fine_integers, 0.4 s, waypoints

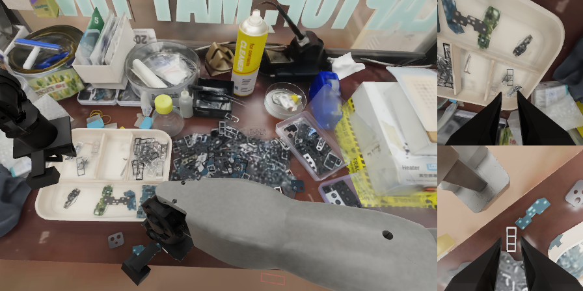R 379 65 14, -14 11 -98, 66 75 -1, 35. L 564 304 75, 0 0 -100, -28 96 -1, 27. Camera 323 -8 586, 45 -6 -89, -4 -100 5
37914,6501,1359,-10553,-27765,-805,3477,56412,30427,7481,-4494,31067,-77,2737

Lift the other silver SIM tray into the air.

37794,6386,1356,-10540,-27720,-693,809,56405,30427,7473,-4493,31072,-70,2940
